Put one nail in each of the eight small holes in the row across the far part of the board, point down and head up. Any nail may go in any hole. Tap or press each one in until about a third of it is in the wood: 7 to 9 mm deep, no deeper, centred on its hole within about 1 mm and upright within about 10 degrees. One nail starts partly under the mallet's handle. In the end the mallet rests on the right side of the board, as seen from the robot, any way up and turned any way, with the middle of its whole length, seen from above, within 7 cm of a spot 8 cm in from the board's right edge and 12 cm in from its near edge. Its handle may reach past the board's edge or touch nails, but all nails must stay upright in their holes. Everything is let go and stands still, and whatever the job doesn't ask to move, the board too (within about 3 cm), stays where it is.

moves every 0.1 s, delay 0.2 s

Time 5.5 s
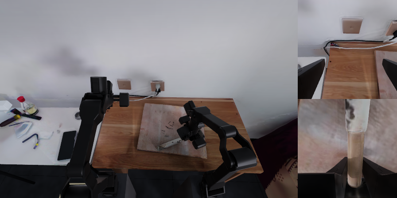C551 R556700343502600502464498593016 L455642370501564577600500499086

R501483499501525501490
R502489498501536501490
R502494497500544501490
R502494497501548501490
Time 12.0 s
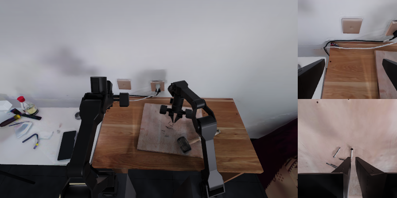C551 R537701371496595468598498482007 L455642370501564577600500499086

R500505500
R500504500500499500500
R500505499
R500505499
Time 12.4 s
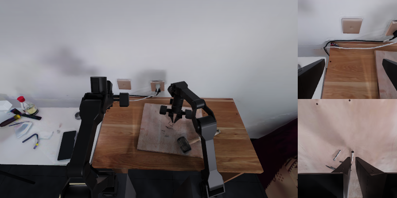C551 R537702371496595468598498482007 L455642370501564577600500499086

R500505499
R500504500500499500500
R500502500
hold
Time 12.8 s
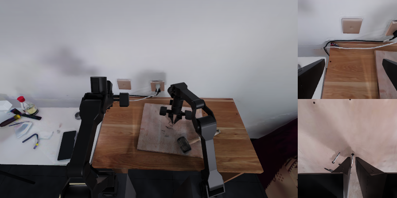C551 R537704370496595468599499483007 L455642370501564577600500499086

R500501499499500499495
R500501500500500499495
hold
hold
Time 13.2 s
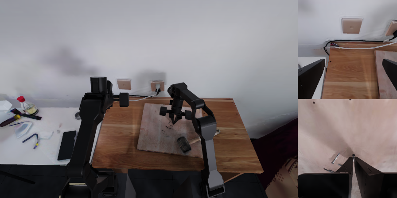C551 R537704370497595468599498484001 L455642370501564577600500499086

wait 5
R498494502502499501500
R497487503505497502500
R488484510518491505500
R480485516529486508500
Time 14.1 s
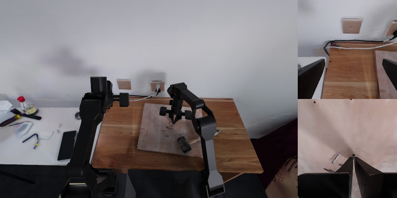C551 R537703370497595469599498485001 L455642370501564577600500499086

R474488521536483509500
R473490522539483509500
R473492522541484509500
R473492522541485508500
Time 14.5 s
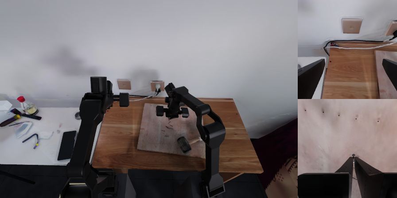C551 R529698375489599507599510506001 L455642370501564577600500499086

R473493522540486508500
R473493522540488508500
R475496519537491507500
R477498516534493507500
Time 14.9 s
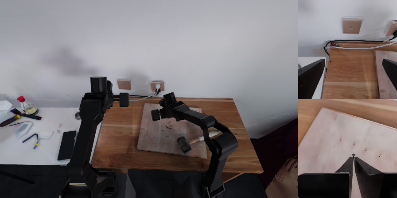C551 R519697383473579555594510532001 L455642370501564577600500499086

R485503512524496505500
R490505508516497503500
R496505504507499501500
R499506500
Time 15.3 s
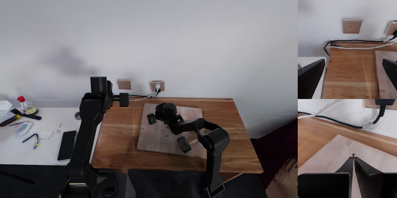C551 R511698388462549578590501544001 L455642370501564577600500499086

hold
hold
hold
hold
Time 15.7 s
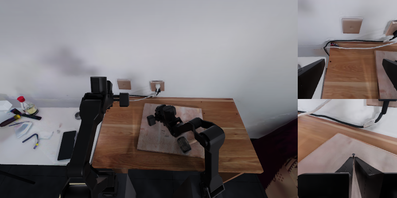C551 R511700388461546580590499544001 L455642370501564577600500499086

R500500501
R500503502501500500500
R500503503
R500503501
R500502501
R500504501
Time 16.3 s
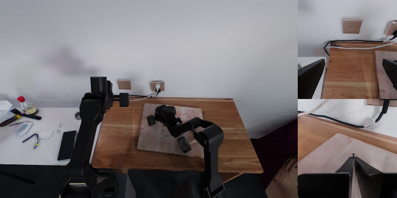C551 R511701389461545580590499544001 L455642370501564577600500499086

R500505501
R499504500
R500502500
hold
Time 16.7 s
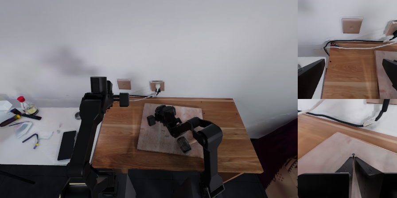C551 R511702389461545580590499544001 L455642370501564577600500499086

hold
R500502500500500500509
R500501500501500500509
R499491501500500500507
R498480503
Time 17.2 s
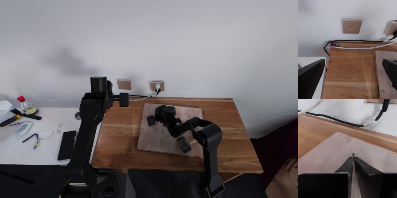C551 R511702389461545581590499544007 L455642370501564577600500499086

R498481505
R498487505
R499496503501500500492
R499500502501500501492
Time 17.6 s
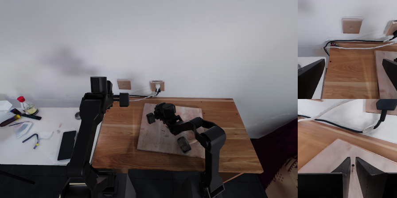C551 R510697390461545580590499544008 L455642370501564577600500499086

R500503501
R500504500
R501506499
R501508498
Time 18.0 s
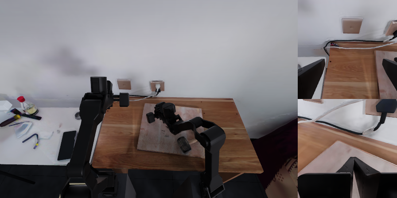C551 R510697391461545581590499544000 L455642370501564577600500499086

R502512497
R503519495
R503523494
R504527493
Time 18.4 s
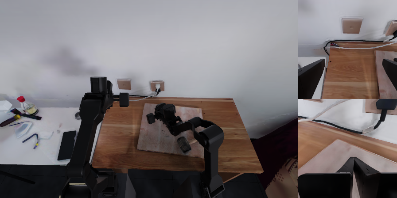C551 R510698391461543581590499544000 L455642370501564577600500499086

R503522494497500498500
R503516496497500498500
R503514496497500498500
R502514495496500498500
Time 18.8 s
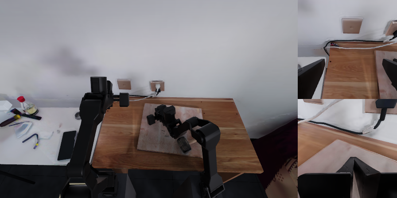C551 R510700391460538584590499544000 L455642370501564577600500499086

R501501499496500498500
R499489503496500498500
R498485503496500498500
R499479504
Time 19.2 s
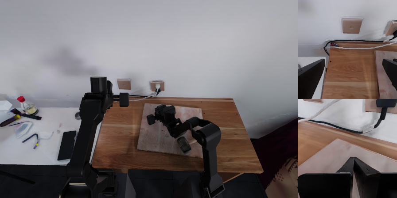C551 R510700391461541582590499544000 L455642370501564577600500499086

R506482489501500500514
R514488473501500500509
R515496472500500500508
R511498480500500500495
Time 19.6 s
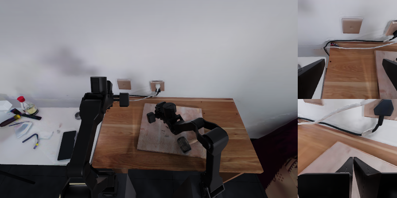C551 R512694388461545581590499544008 L455642370501564577600500499086

R506499490500500500507
R502500497
hold
hold
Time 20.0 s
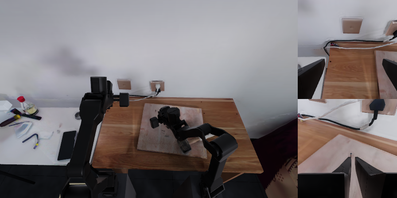C551 R515694381461545580590499544006 L455642370501564577600500499086

hold
R502497499501499493500
R503495497500497486500
R507496495499492474500
R509499493498488466500
R511500493498484462500
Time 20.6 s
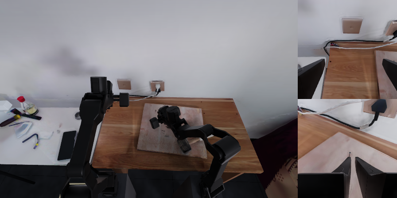C551 R516693380464549580588491546007 L455642370501564577600500499086

R511501492497483462500
R511501492496480462500
R511502492495479463500
R511502492493477464500
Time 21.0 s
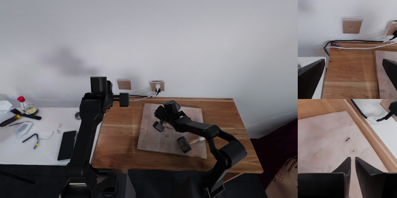C551 R519693377478569568557452567007 L455642370501564577600500499086

R511503492492476465500
R511504491490473466500
R511505491489472467500
R511505492488471468500
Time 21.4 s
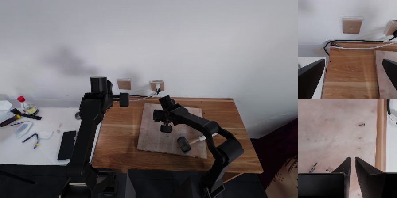C551 R523693374494584554505446584007 L455642370501564577600500499086

R511506492486470469500
R510506493485471473500
R510507493485471475500
R508509495488478482500
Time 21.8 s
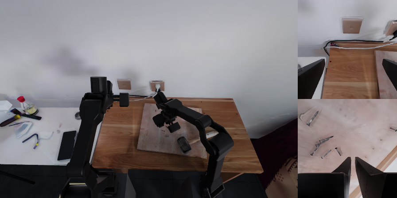C551 R527695370511592538450472582007 L455642370501564577600500499086

R505509496491485488500
R502508498496493495500
R501506500499498498500
R500504500
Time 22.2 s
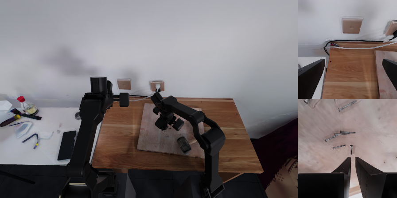C551 R530698368521594527426497567007 L455642370501564577600500499086

hold
hold
hold
hold
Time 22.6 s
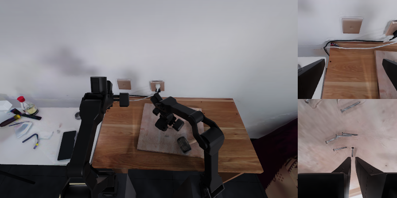C551 R530700368522594527425498566007 L455642370501564577600500499086

R500502501
R500504501
R500505501
R501505500
R500505500
R500504500
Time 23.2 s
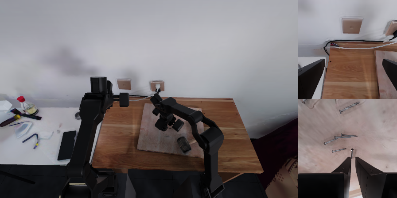C551 R530701368522594527425498566007 L455642370501564577600500499086

R500503501
R500504501
R501505501
R500505500
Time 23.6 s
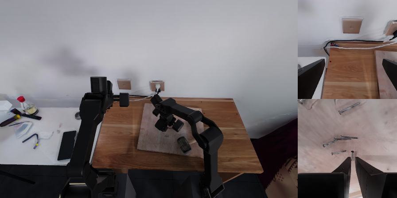C551 R530702368522594527425498566007 L455642370501564577600500499086

R501504501
R501503501
R500502500
hold
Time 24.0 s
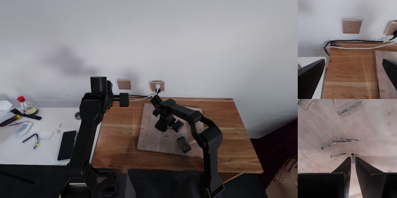C551 R531704368522594527425498567007 L455642370501564577600500499086

R500501500500500500495
R501501500500500500495
hold
hold
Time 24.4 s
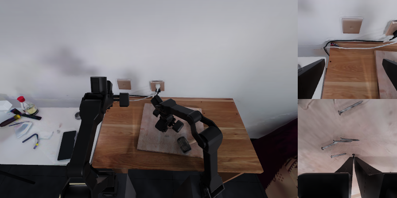C551 R531704368522594527426498567001 L455642370501564577600500499086

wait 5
R499494501502503502500
R498487502504506504500
R495485507509517513500
R493486511514527522500
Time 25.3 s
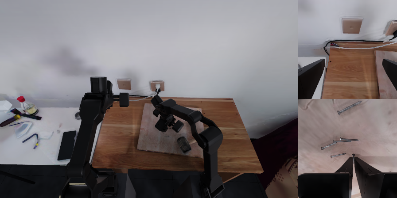C551 R530703368522593528427496568001 L455642370501564577600500499086

R491491513516533528500
R490493512516533530500
R490494513515532532500
R490494513514531534500
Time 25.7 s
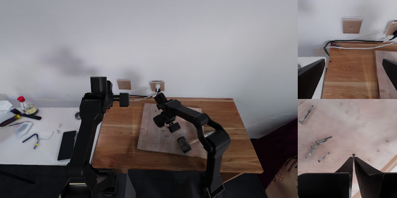C551 R528699373508591541462465586001 L455642370501564577600500499086

R490494513512529535500
R491495513510528536500
R491495513509526538500
R490496513508524538500
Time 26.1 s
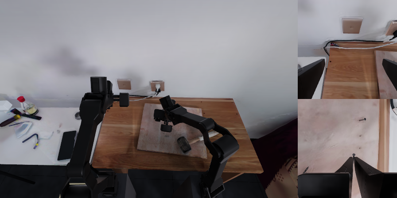C551 R524698378492581559521444580001 L455642370501564577600500499086

R491497513506522539500
R490497513505520540500
R492499512504517539500
R492500512504514537500
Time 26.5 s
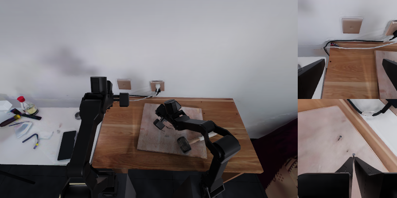C551 R521697384477564573572461557001 L455642370501564577600500499086

R493504508503509527500
R496507506501505518500
R498507502500502508500
R499506501
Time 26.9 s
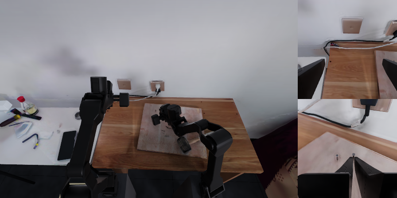C551 R519698388467547582591495540001 L455642370501564577600500499086

R500503500
hold
hold
hold
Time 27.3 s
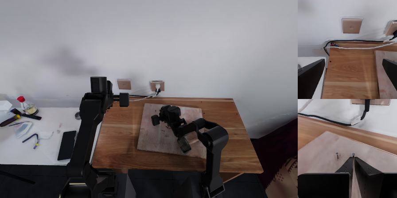C551 R518700388466546582592499539001 L455642370501564577600500499086

R500501500
R500502500
R500504499501500500500
R499505500
R499505500
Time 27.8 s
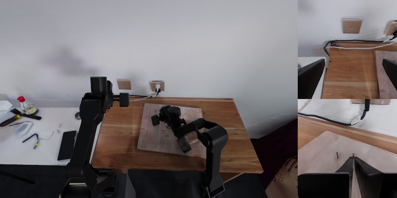C551 R518701388466545582592499539001 L455642370501564577600500499086

R499504500
R499503499
hold
hold
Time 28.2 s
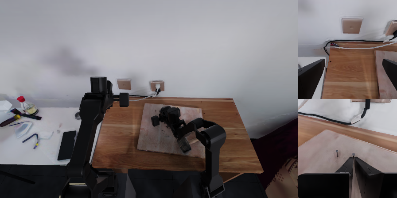C551 R518702388466544583592499539001 L455642370501564577600500499086

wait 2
R501501500500500500509
R500501500500500500509
R499491502500500500507
R499479504
R498480505
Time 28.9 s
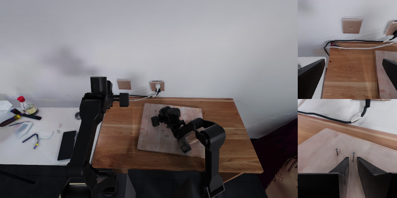C551 R518703388466545583592499539012 L455642370501564577600500499086

R498487506
R499495504500500500493
R499499502500500500493
R500502500
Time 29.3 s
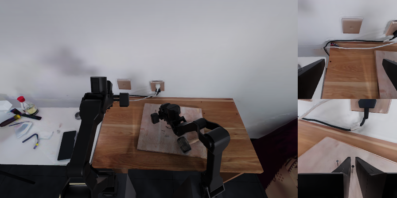C551 R518697390466545583592499539004 L455642370501564577600500499086

R499503501
R500505500
R500506499
R502511497
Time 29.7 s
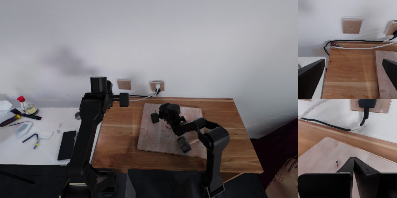C551 R518697390466545583592499539000 L455642370501564577600500499086

R502518495
R503522494
R503525493
R503520494
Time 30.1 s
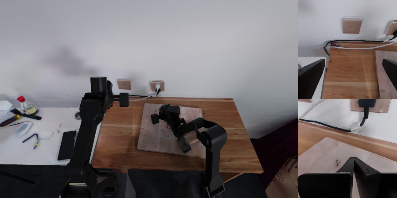C551 R518699390465541584592499538000 L455642370501564577600500499086

R502514495497500499500
R502513496497500498500
R502513496496500498500
R501501500496500498500
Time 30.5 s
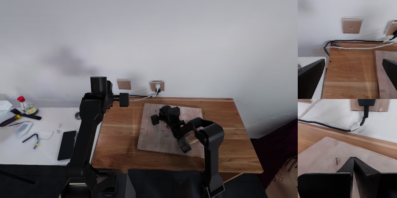C551 R518700390465538586592499538000 L455642370501564577600500499086

R499488503497500498500
R498484503497500498500
R498479503
R505482488500499500514
R513486474501500501509
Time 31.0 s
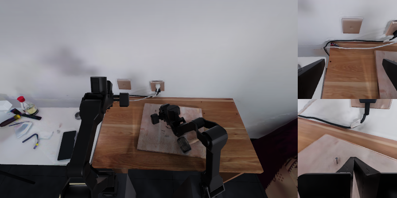C551 R518698390466545583592498539000 L455642370501564577600500499086

R513496472500500500508
R510497479500500500495
R504498490500500500507
R502499497
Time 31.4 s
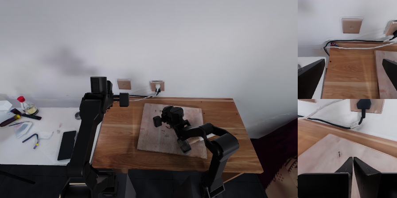C551 R521694382466545582592499539007 L455642370501564577600500499086

hold
hold
R501496499495503505500
R502493497490505510500
R504493494481511519500
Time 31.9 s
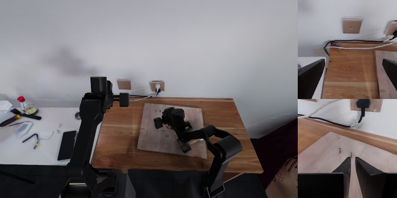C551 R522693380466546582592499539007 L455642370501564577600500499086

R506495492475515524500
R507497491472519526500
R507498491472520525500
R507498491472522524500
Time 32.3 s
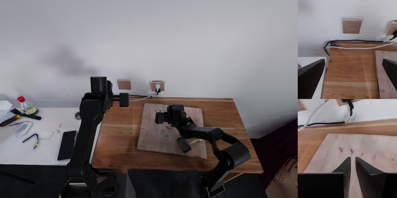C551 R524691378467556576594527521007 L455642370501564577600500499086

R507498491472524524500
R507500490472526523500
R507501491472527522500
R507502491472529520500
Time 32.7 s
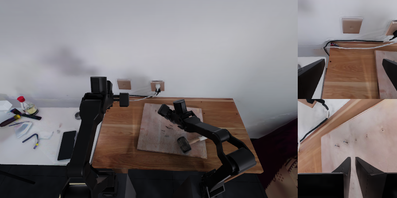C551 R528690375468573560576558470007 L455642370501564577600500499086

R507503491472530519500
R507505490473531517500
R507506490473533516500
R507507490473534515500
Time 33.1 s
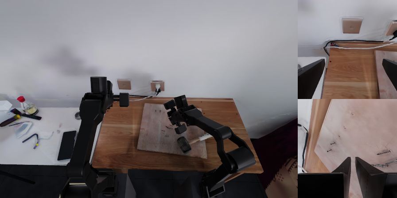C551 R531691371469584544536553423007 L455642370501564577600500499086

R507508491473535514500
R506509492475534511500
R506509492476533509500
R505510493482525507500
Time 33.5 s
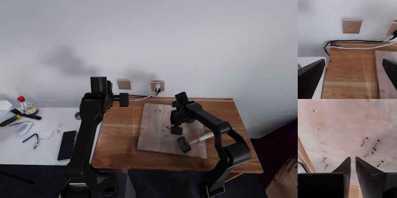C551 R535694367469591526485523404007 L455642370501564577600500499086

R503510496487518505500
R501509498494508502500
R500507500498503500500
R500503500
